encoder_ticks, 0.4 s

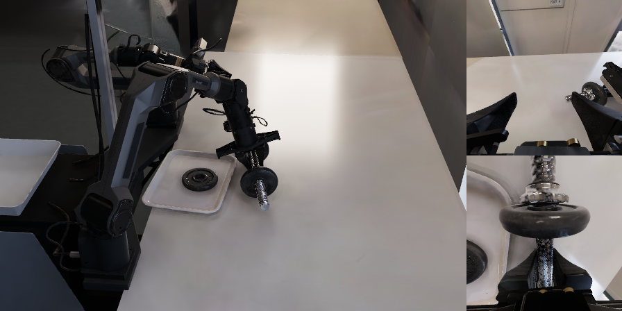R joints 59 122 -88 -16 51 -32, 281 60 42, 29 0 -96, 94 17 29, 24. L joints 1 5 2 -5 20 4, 180 300 159, 93 3 -36, 2 -100 -4, 100. Camera 327 -1155 841, -7 84 -53, 100 8 0
2722,3439,1044,1864,2625,1680,24,2062,2101,2065,1997,2276,2088,100

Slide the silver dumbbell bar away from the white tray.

2612,3345,1101,1980,2644,1321,0,2062,2101,2065,1997,2276,2088,100
